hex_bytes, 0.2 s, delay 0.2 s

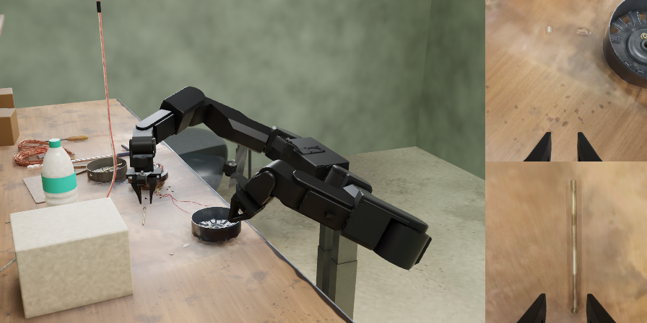R -293 701 1583, 1 99 -10, -100 0 -9, 27. L -20 608 1271, -55 77 32, 51 1 86, 18. Base. Camera 750, 0 34 94, 100 0 0

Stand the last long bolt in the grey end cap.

81B80682E80F8007EDB94800800800800800800D15800800800
